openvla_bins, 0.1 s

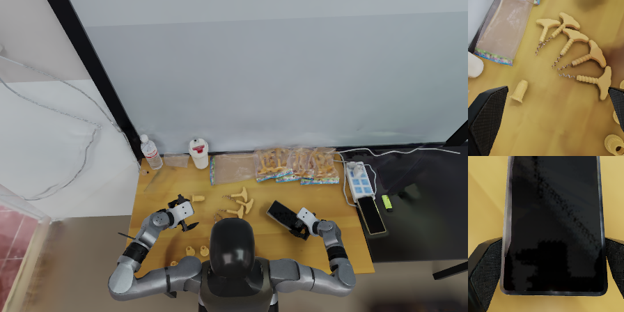R 255 280 1124, -53 6 84, 61 -67 43, 76. L -150 204 993, 57 -4 82, 42 87 -25, 81. Camera 1152, -2 -57 -82

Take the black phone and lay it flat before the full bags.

132 130 128 127 131 131 187 128 128 128 128 128 128 255
